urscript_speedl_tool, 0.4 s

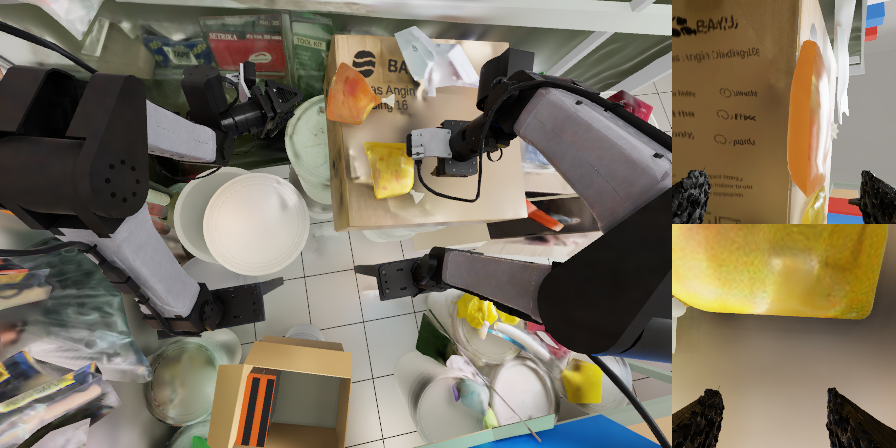R 260 504 227, -4 99 11, -2 -11 99, 53. L -59 516 356, 81 29 51, 36 -93 -4, 76. Camera 564, 7 98 16, 100 -7 0

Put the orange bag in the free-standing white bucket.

speedl(in_tool([0.000, 0.000, 0.000, 0.00, 0.00, 0.00]), a=5) # right
rq_move(114) # right
speedl(in_tool([0.007, -0.036, 0.033, 0.01, -0.01, -0.03]), a=5) # left
rq_move(50) # left
